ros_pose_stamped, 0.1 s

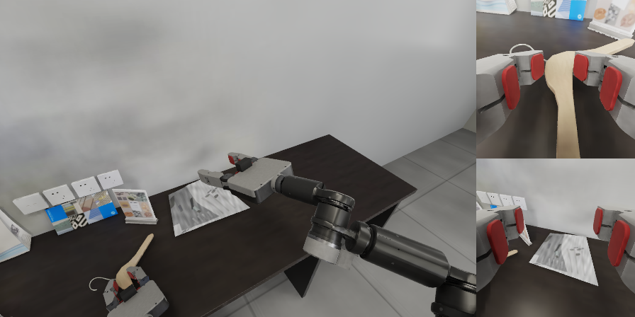R 649 71 414, 68 63 -38, 68 -74 0, 106. L 448 419 57, 64 64 -44, 70 -72 -3, 38. Base. Camera 73 0 900, 79 0 -62, 0 -100 0
right_pose: {position: {x: 0.6493, y: 0.0706, z: 0.4142}, orientation: {x: -0.773, y: -0.301, z: -0.521, w: 0.202}}
right_gripper: {position: 0.1060}
left_pose: {position: {x: 0.4479, y: 0.4186, z: 0.0566}, orientation: {x: -0.788, y: -0.311, z: -0.488, w: 0.210}}
left_gripper: {position: 0.0382}
base: {forward: 0.0000, left: 0.0000, turn_left: 0.000}

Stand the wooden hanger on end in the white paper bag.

right_pose: {position: {x: 0.6516, y: 0.0696, z: 0.4176}, orientation: {x: -0.771, y: -0.299, z: -0.524, w: 0.203}}
right_gripper: {position: 0.1056}
left_pose: {position: {x: 0.4482, y: 0.4214, z: 0.0841}, orientation: {x: -0.788, y: -0.312, z: -0.487, w: 0.211}}
left_gripper: {position: 0.0372}
base: {forward: 0.0000, left: 0.0000, turn_left: -0.001}
